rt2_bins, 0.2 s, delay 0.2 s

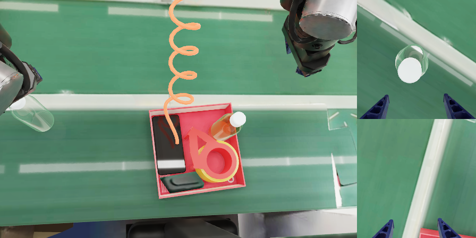R 411 -158 251, 9 -37 -93, -96 -29 3, 46. L 323 419 256, 23 16 -96, 57 -82 0, 59. Camera 146 200 833, 22 -15 -96, -4 -99 14

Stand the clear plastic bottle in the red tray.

0 139 101 135 129 126 128 141 128 128 128 128 128 128 108
